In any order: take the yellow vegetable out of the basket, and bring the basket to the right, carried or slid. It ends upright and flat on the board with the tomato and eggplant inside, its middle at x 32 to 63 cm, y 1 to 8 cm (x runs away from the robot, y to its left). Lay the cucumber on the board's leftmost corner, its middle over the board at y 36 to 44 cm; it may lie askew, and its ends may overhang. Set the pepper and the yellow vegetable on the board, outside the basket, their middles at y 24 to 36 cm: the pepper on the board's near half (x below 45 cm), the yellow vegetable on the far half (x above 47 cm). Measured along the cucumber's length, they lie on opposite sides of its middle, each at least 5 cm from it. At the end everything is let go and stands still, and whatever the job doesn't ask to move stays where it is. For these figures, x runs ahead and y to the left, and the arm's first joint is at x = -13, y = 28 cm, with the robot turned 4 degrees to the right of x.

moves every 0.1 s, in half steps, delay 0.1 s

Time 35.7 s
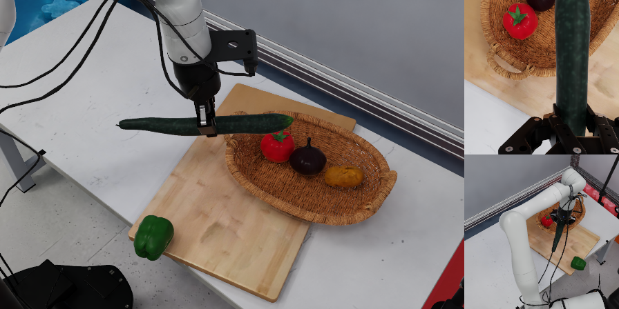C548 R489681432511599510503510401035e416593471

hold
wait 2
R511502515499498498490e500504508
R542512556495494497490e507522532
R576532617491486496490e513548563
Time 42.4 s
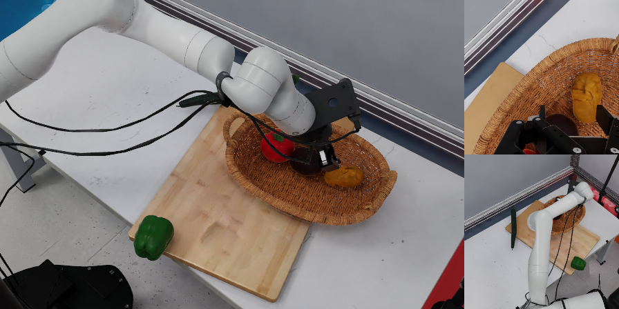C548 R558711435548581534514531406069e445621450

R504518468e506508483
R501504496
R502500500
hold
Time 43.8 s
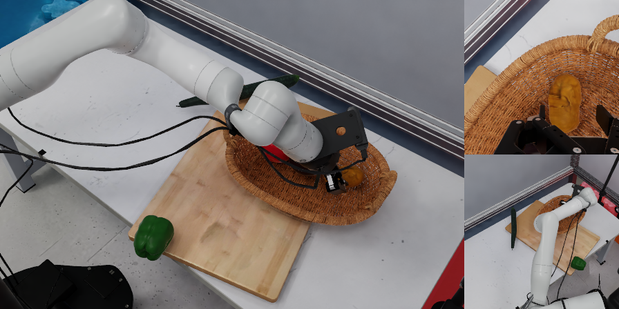C548 R562720434548581534514531406069e449629444

R511522507500498500500
R513524507
R514526510500498500500
R512526509
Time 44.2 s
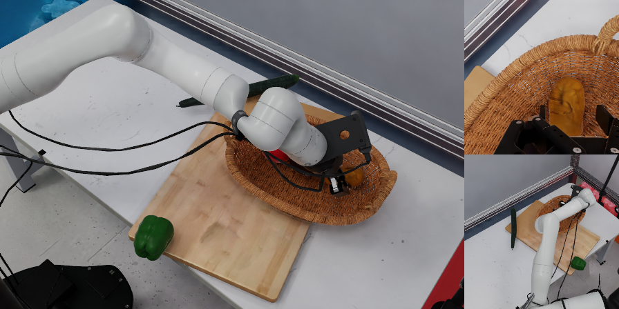C548 R565725436548581535516531406069e451634444

R513526507500498500500e512534501
R513528507e512536501
R509526504500498500500
R505518503
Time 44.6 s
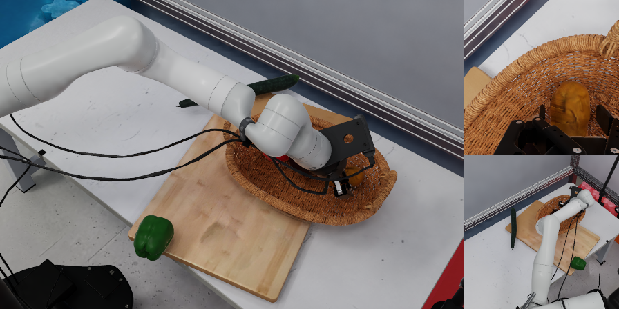C548 R567729438547580536517532407069e453638443

R506510501
R503506503500500500460
R500502500500500500460
R500500500500500500460
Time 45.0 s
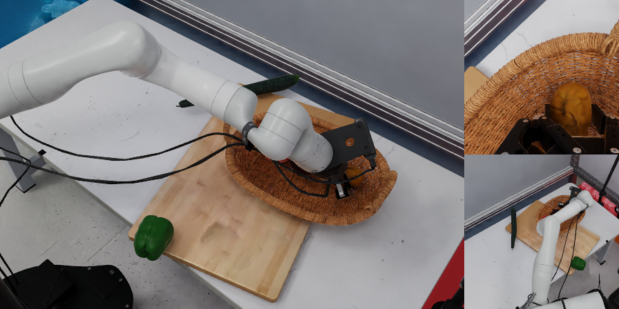C548 R568730438547580536517532407051e453640443

R500500500500500500460
R500500500500500500460
R500500500500500500460
R500486500
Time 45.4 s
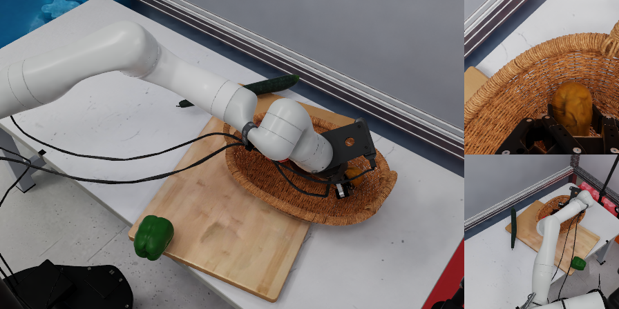C548 R568730438547580536517532407050e453639443

R500470500
R500426500
R500392500
R504372501
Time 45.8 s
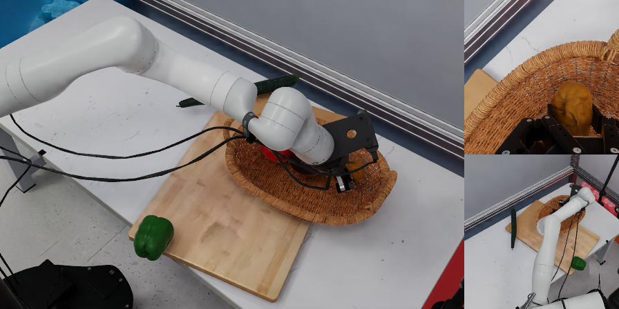C548 R567718438547581536516532407050e451634442

R504372499
R488388526499514498490
R472402555499528498490
R460400587498534500490e431428664
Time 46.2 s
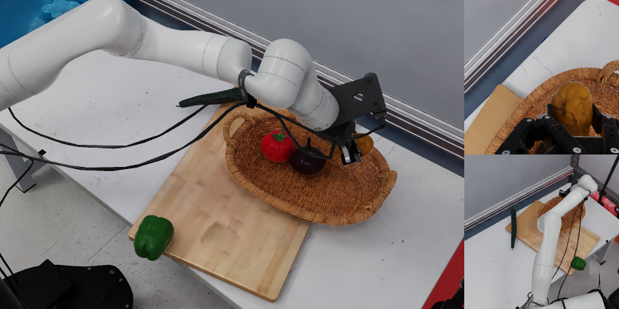C548 R565699440550581531506532405050e445623448

R459390599499534498490e424442659
R461398591499532498490
R465414578499528498490
R477440552497518497490
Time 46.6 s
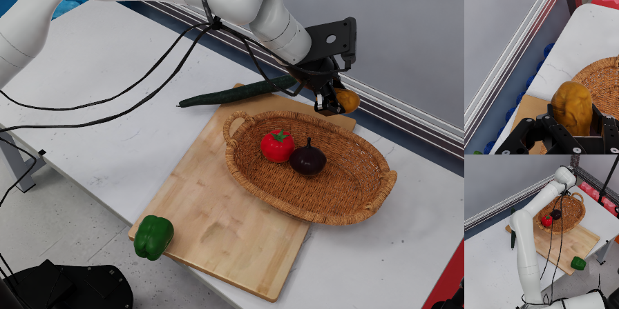C548 R557679456556581518482533407050e434614472

R491472527496504499490
R497496503
R499500496
hold
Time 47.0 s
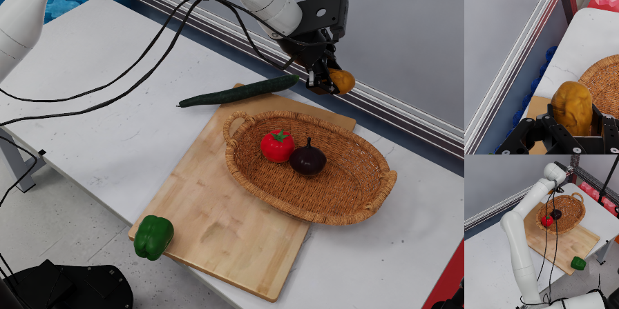C548 R556676460557581515481531407050e429613479

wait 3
R499504504500502500490e498502508
R498514516500506500490e495510521
R495530536500510502490e490522543
R491546555497512503490e483534560
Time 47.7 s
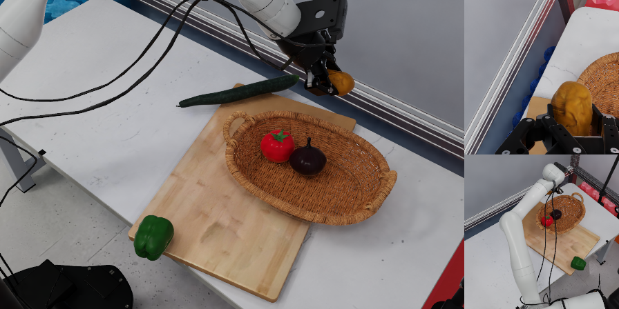C548 R556678462557581513476532408050e428615483

R487560569497514503490e476544574
R481570580497516503490e469552585
R475580587495516503490e461560591
R468586591496516501490e452566595
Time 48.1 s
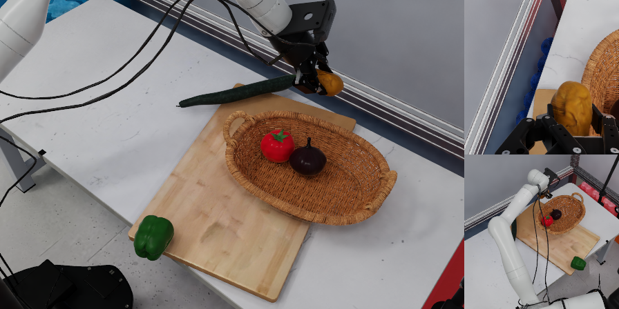C548 R552693478557582503462530413050e421626500

R461588591498516500490e445570592
R456590588498516500490e442572587
R453586583498516500490e440570578
R451582575498514500490e438564567
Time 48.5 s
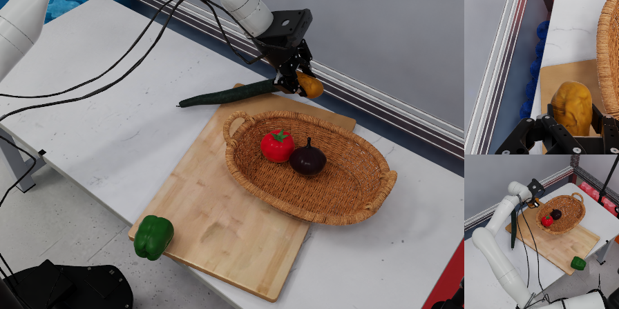C548 R545708492557582497451531418050e412637514

R453572565499510498490e441556556
R460560554499508498490e448548545
R467546541498506500490e461536532
R480528524e477522519
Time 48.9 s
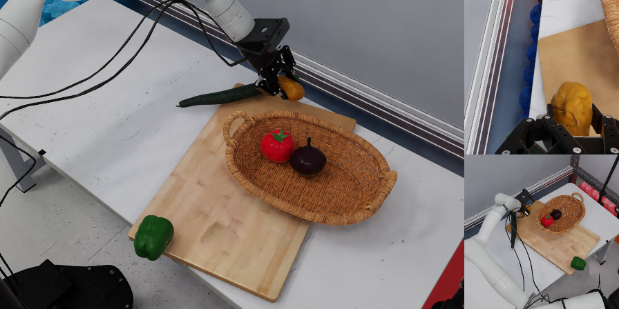C548 R537720503558581492446531422050e403646523

R492510508e490508508
hold
hold
hold
